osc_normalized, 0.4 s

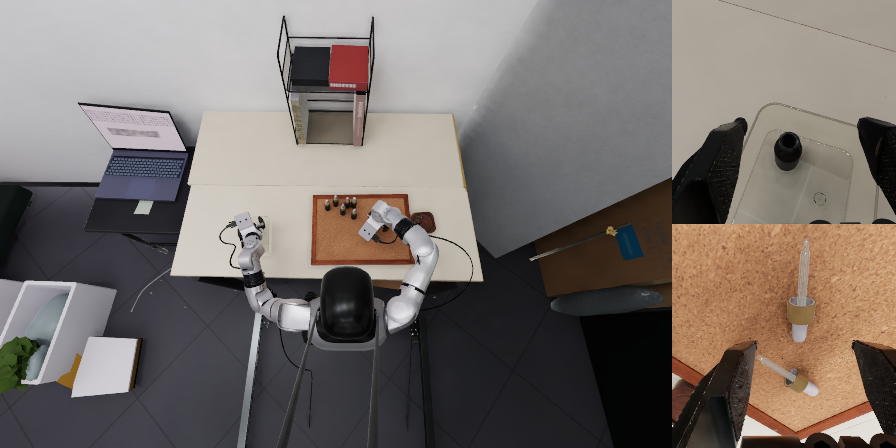R 342 -122 68, 7 -7 -99, 65 76 -1, 56. L 339 358 98, 77 33 -54, 40 -92 2, 64. Camera -28 23 1045, 36 2 -93, 1 -100 -1

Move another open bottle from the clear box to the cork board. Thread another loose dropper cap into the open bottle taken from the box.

[0.000, -0.002, -0.005, 0.002, 0.005, 0.000, -0.40, -0.002, 0.001, 0.000, 0.000, 0.000, 0.000, -0.60]
